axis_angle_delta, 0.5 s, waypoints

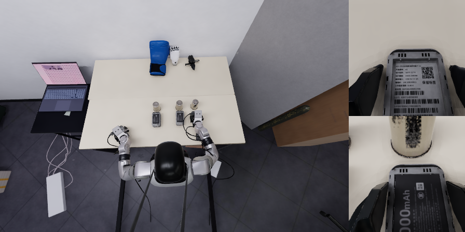R 373 -197 16, 81 -3 -58, -4 -100 0, 63. L 282 373 16, 67 47 -57, 58 -82 0, 73. Camera 0 -15 1006, 35 -2 -94, -6 -100 0

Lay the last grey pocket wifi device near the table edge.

right position: -0.1 0.3 -0.4; rotation: 0.11 0.34 0.93 0.6; gripper: 7.8
left position: 0.0 0.0 -0.1; rotation: 0.73 0.17 -0.67 0.3; gripper: 5.2
